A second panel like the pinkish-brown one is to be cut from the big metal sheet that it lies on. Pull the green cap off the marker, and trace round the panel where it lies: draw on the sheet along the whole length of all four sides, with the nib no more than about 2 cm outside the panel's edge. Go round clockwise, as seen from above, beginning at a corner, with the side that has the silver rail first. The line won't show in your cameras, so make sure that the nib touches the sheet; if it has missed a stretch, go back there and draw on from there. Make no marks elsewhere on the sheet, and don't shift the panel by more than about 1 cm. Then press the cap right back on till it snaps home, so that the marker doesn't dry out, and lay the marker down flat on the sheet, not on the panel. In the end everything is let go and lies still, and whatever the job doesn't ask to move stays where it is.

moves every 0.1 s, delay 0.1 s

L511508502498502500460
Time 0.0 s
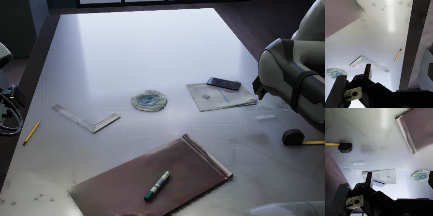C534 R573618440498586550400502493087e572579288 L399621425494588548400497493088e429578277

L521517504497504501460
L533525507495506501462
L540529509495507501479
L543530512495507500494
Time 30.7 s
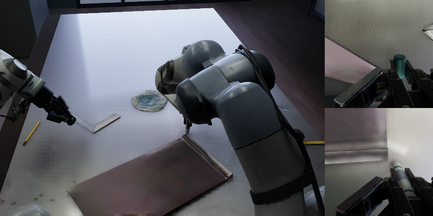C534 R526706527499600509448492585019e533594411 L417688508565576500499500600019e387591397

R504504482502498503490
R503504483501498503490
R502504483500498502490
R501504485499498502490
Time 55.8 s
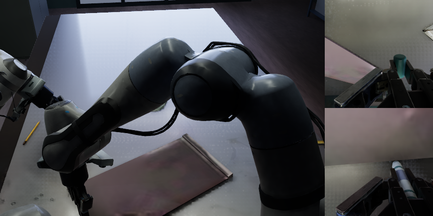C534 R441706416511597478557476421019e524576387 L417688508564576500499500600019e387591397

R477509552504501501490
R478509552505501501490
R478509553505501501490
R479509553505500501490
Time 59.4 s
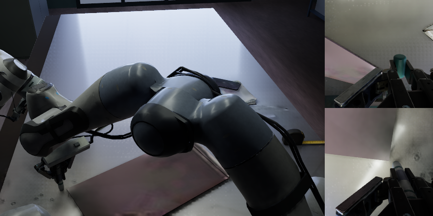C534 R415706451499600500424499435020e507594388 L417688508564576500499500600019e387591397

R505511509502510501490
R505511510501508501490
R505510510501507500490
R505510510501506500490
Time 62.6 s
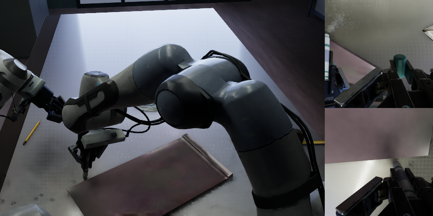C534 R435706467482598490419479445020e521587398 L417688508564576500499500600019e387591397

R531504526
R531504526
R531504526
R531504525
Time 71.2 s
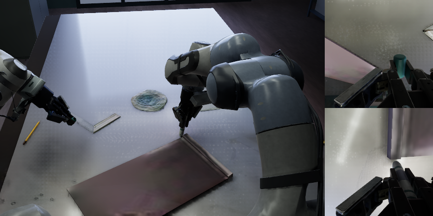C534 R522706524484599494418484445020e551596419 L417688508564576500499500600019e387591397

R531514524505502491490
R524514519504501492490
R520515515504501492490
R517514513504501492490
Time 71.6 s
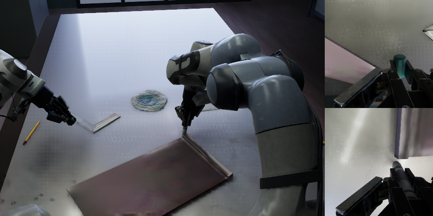C534 R524706526486599495418486444020e551596419 L417688508564576500499500600019e387591397

R515514511504502493490
R513514509504502493490
R512514508503503494490
R513514508503503494490
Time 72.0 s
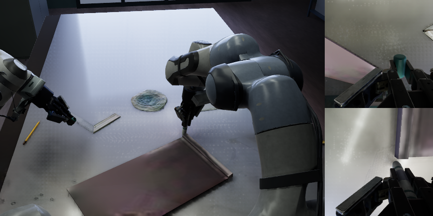C534 R524706526488599495419487443019e551596419 L417688508564576500499500600019e387591397

R513514508503503494490
R513514508503503494490
R513514508503503494490
R513514508503503494490
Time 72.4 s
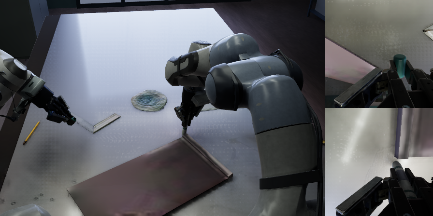C534 R524706526488599496419488443019e551596419 L417688508565576500499500600019e387591397

R513514509503503494490
R513514509502503494490
R513514509502503495490
R513514509502503495490
R513514509502503495490
R513514509502503495490
R513514509502503495490
R513514509502503495490
R500500500500500500490
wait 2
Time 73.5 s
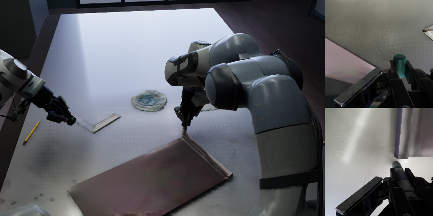C534 R523706526488599496419488443019e551595419 L417688508564576500499500600019e387591397

R503501501
R506501502
R507501503
R507501503
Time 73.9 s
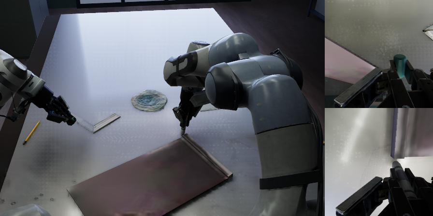C534 R522706525487599496419487442019e550595418 L417688508564576500499500600019e387591397

R502498500500502500490e504499500
R494494495498503502490e500496498
R489492493497504502490e498494497
R492492494498504502490e499495497
R498492499499504501490
R504492503500504500490
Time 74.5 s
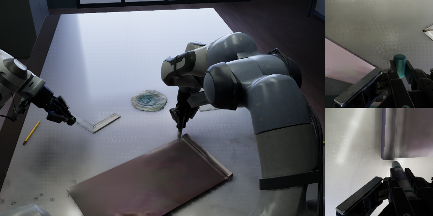C534 R518706522485599493420484443019e550594418 L417688508564576500499500600019e387591397

R507492505500504500490
R507492506501504500490
R507492506501504499490
R507492506501504499490
R507492506501503499490
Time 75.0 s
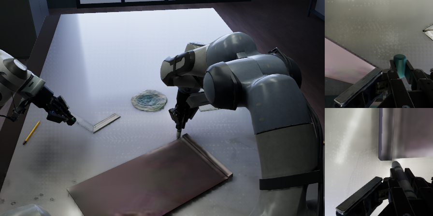C534 R518706521485599493419484444019e549594418 L417688508564576500499500600019e387591397

R505492505
R503493505
R501495503
R500497502
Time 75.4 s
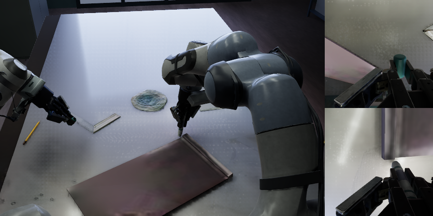C534 R519704522485599494418484446019e550594417 L417688508564576500499500600019e387591397

hold
hold
hold
hold
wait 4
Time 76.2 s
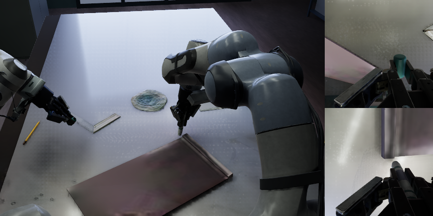C534 R519704522485599494418484446019e550593417 L417688508564576500499500600019e387591397

hold
R501501502
R501501502
hold
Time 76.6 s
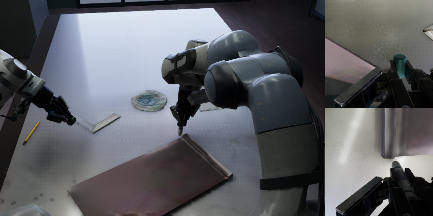C534 R519703523486599494418485445019e550593417 L417688508564576500499500600019e387591397

R498505503
R495509504
R499510506
R505510508
R506507507
R508507507501500499490
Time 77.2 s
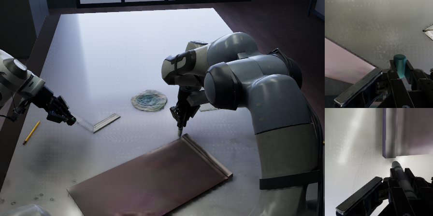C534 R519705523486599494417485446019e550595418 L417688508564576500499500600019e387591397

R507507506
R504506505
R505508504
R506510503501499499490
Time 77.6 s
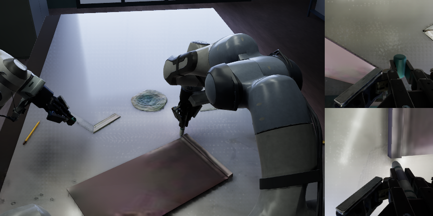C534 R521706525486599494417485446019e551596419 L417688508564576500499500600019e387591397

R506510503
R505509500
R505507497501499498490
R504507497
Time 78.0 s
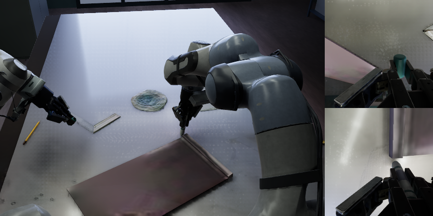C534 R522706525486599494417485446019e551596419 L417688508564576500499500600019e387591397

R504507497
R504507497
R504507497
R504507497
R503507497
R503507497
R503507497
R503507497
R503507497
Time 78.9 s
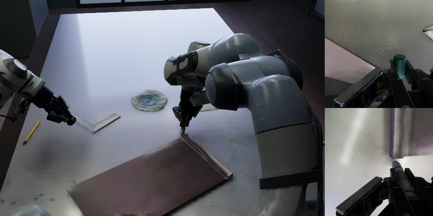C534 R522706525487599495417486446019e551596419 L417688508564576500499500600019e387591397

R503507497
R503507497
R503507497
R504503496501499498490
R504500495502499497490
R508502496502499496490
R511503497502500496490
R514506499502500496490
R516509500502500496490
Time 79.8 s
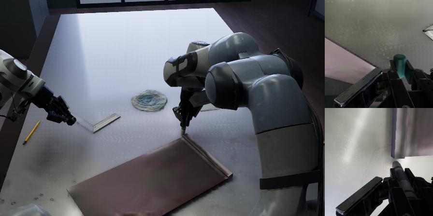C534 R523706525488599497417488445019e550595418 L417688508564576500499500600019e387591397

R516510500501500496490
R515512500501500496490
R515514500501500496490
R513514499500500497490
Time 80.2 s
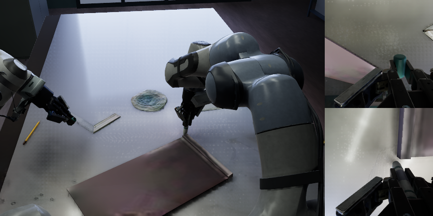C534 R525706526490599498417491445019e551594418 L417688508564576500499500600019e387591397

R509514499
R505514500
R504514500
R504514500
R504514500
R504514500
R504514500
R504514500
R504514500
R504514500
R504514500
R504514500
R504514500
R504514500
R504514500
R504503500
R504491500
R501473499
R498454498
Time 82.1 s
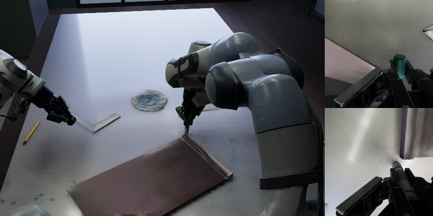C534 R526706527491600499417492445019e551593417 L417688508564576500499500600019e387591397

R478445495498504504490
R460441491497508510490
R449451489496510514490
R442463487495510517490
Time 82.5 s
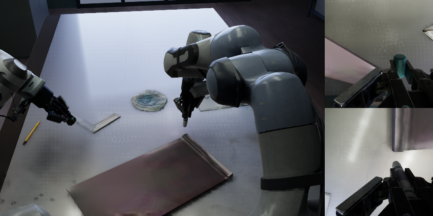C534 R522694526489599498415490448019e550590415 L417688508564576500499500600019e387591397

R443472487495510518490
R458481490496508514490
R458481490496508514490
R455478489496509515490
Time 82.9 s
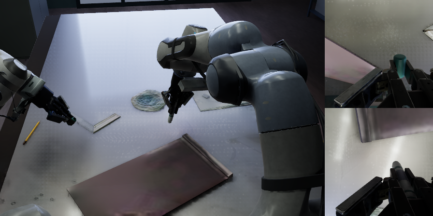C534 R509688523477597496413478455019e550588414 L417688508564576500499500600019e387591397

R449475488496510517490
R459476489497508514490
R459475489497508514490
R456474490497509516490
